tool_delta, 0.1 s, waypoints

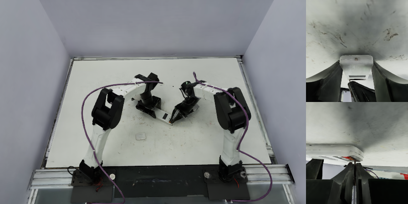R 94 921 450, -43 88 -22, 62 11 -78, 2. L 2 936 509, 15 99 -7, 49 -1 87, 54. Camera 950, -1 85 52, 100 2 0

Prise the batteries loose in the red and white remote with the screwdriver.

R510499515515498491498 L500502502500501497482
